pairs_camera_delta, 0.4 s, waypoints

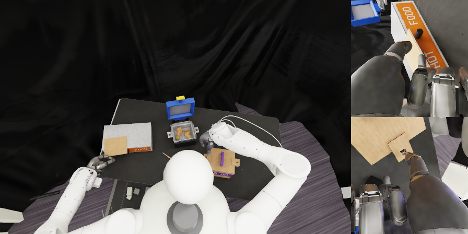R 182 188 1121, 8 80 60, 24 57 -79, 55, tips -47 -66 205, -45 -134 203, -23 -72 106, -6 -78 95, 15 -80 89. L -376 251 1145, 76 -5 65, -65 -10 76, 24, tips -44 82 198, -41 115 198, -18 76 104, 0 81 93, 21 83 87. Camera 1243, 0 -48 -88

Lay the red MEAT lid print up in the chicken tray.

R: position x=+0 y=+0 z=+0 grip=+2 thumb thumb_x=+0 thumb_y=+0 thumb_z=+0 | L: position x=-13 y=+13 z=+14 rotation rx=-8.3 ry=+13.5 rz=-25.6 grip=+2 index index_x=+0 index_y=+0 index_z=+0 ring ring_x=+0 ring_y=+0 ring_z=+0 little little_x=+0 little_y=+0 little_z=+0
